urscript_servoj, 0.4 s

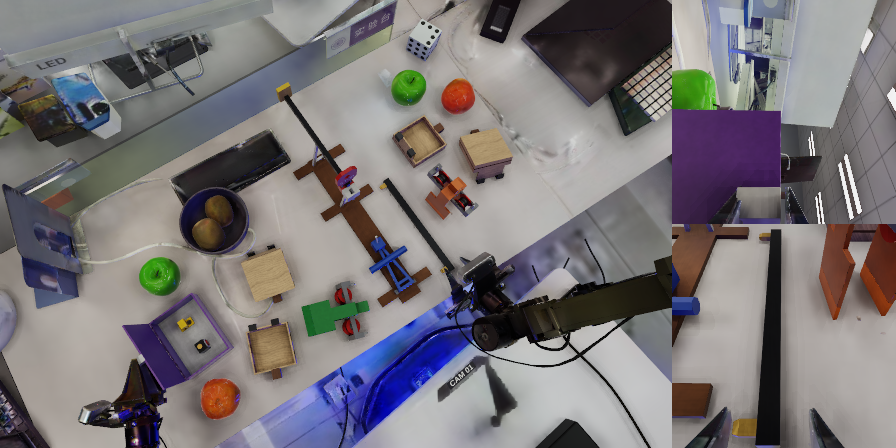R joints 67 80 20 1 57 55, 225 -143 33, 86 -8 -50, -9 -100 0, 38. L joints 38 128 62 80 69 -107, 467 455 137, 85 -52 5, 0 9 100, 22. Camera 277 158 1062, 17 -16 -97, -63 -77 1
servoj([1.1729, 1.4047, 0.3567, 0.0199, 1.0004, 0.9549]) # right
rq_move(139) # right
servoj([0.6600, 2.2295, 1.0807, 1.3988, 1.2000, -1.8655]) # left
rq_move(188) # left

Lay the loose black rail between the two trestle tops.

rq_move(142) # right
servoj([0.6667, 2.2689, 1.0907, 1.5172, 1.2047, -1.9894]) # left
rq_move(210) # left
